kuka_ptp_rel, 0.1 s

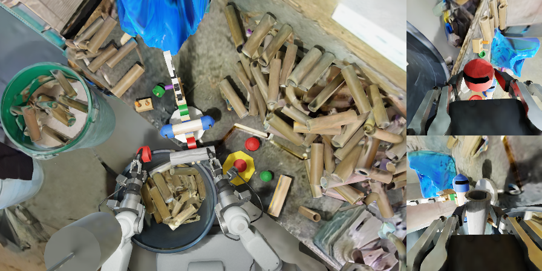R joints -57 70 -1 115 108 20 47, 536 -26 169, 79 33 -52, -52 -9 -85, 52. L joints 71 -60 -24 -114 -124 -14 -36, 538 245 145, 85 -15 -50, 51 9 85, 67. Camera 518 -3 1321, 8 0 -100, -2 -100 0

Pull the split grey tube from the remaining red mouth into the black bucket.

R: PTP_REL {A1 -2.23, A2 -1.04, A3 -1.60, A4 1.01, A5 -0.87, A6 -0.70, A7 -1.33}
R: GRIP(11.2)
L: GRIP(25.9)
